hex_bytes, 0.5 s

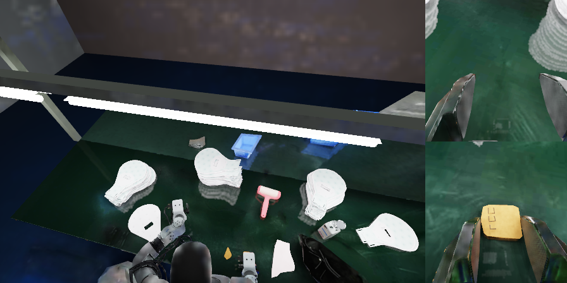R 131 1093 197, 5 62 78, 100 -2 -4, 34. L -204 1024 428, -10 54 84, 99 0 12, 59. Camera 1107, -2 76 65, 100 3 0

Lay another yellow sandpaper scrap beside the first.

7FC8078097F880980EFFF800800800800800800435
